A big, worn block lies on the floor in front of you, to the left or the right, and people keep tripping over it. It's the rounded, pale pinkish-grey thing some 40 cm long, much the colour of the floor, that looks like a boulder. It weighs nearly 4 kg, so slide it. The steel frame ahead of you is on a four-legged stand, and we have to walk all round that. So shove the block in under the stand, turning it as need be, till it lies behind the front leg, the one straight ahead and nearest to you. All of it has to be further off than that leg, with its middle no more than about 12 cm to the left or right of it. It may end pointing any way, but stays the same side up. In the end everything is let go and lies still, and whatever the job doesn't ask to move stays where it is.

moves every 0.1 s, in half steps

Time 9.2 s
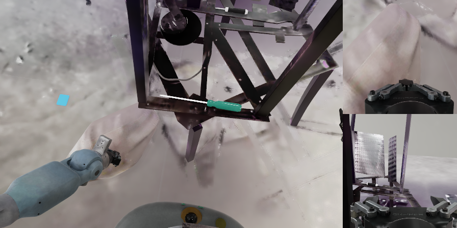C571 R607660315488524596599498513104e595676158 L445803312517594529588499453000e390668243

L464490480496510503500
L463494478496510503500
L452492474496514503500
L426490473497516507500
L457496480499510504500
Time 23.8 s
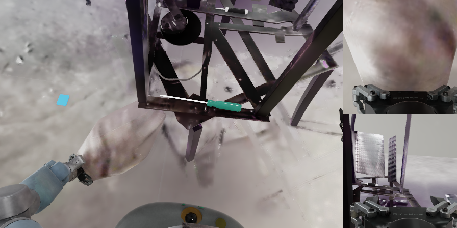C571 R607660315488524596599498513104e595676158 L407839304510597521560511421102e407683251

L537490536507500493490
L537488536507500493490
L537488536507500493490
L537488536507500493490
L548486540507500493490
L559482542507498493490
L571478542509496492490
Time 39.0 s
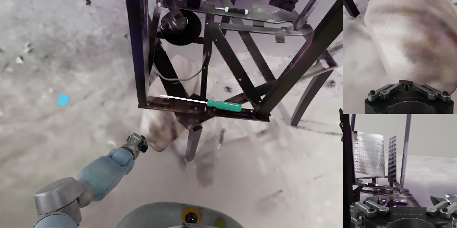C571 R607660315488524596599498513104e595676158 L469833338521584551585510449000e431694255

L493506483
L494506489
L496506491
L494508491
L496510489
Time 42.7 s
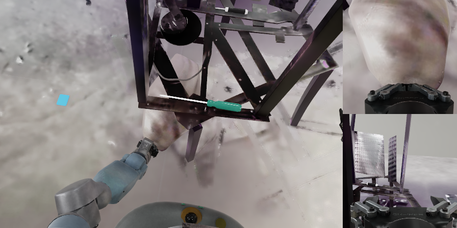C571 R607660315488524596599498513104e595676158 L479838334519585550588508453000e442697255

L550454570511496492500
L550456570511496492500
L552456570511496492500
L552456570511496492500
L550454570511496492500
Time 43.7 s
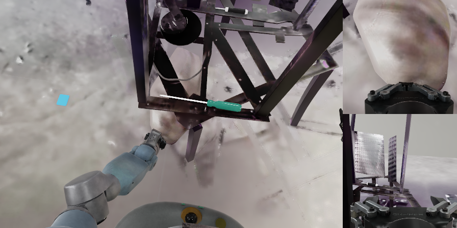C571 R607660315488524596599498513104e595676158 L487834342517584551590507458000e448696260

L549452568511498492500
L547454564509498492500
L545456565509496494500
L549452568511496494500
L538460548509498494500
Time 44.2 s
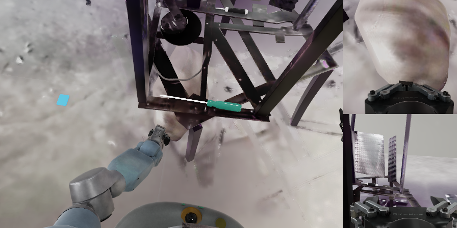C571 R607660315488524596599498513104e595676158 L491833345516585551591507460000e450696261

L517472527505500495500
L501484506502500498500
L491496485500500500500
L483496463
L472498440496500501500
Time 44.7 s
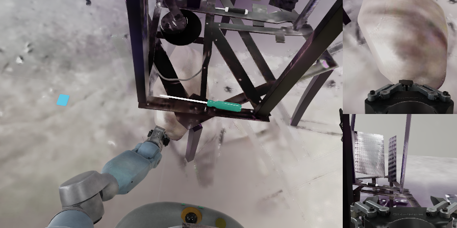C571 R607660315488524596599498513104e595676158 L490830344517584552591507460000e445696259

L472502440
L484488446493500495540
L485480442489502494540
L476476439489502496540
L491484461493500497540
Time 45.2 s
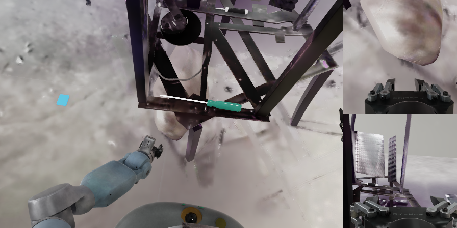C571 R607660315488524596599498513104e595676158 L483827328519587545591502458046e426693251

L493464450491502496540e438478483
L485440430485504495540e408462477
L480418426483506495536
L502404435484504491523
L513432471492502491511
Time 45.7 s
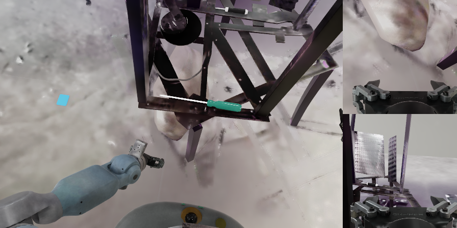C571 R607660315488524596599498513104e595676158 L479813315523591534590494456102e408685246

L508476490
L503498493
L499502494
L500500500
hold
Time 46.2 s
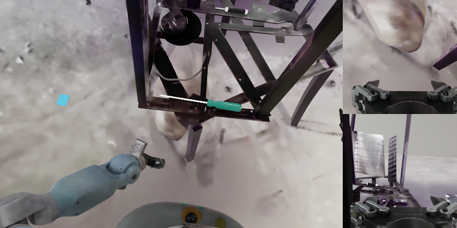C571 R607660315488524596599498513104e595676158 L480810314525591533589492456104e406684245

hold
hold
hold
hold
hold
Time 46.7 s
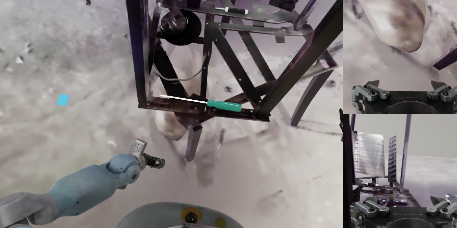C571 R607660315488524596599498513104e595676158 L480810314525591533589492456104e406684245

hold
hold
hold
hold
hold
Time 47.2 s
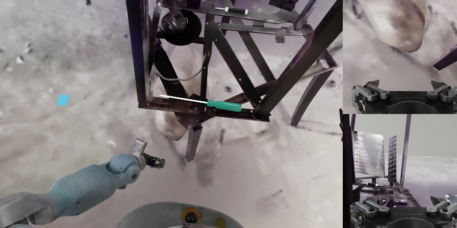C571 R607660315488524596599498513104e595676158 L480810314525591533589492456104e406684245

hold
hold
hold
hold
hold
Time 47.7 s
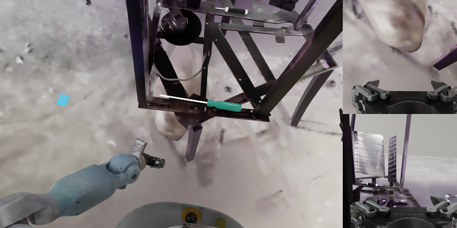C571 R607660315488524596599498513104e595676158 L480810314525591533589492456104e406684245

done
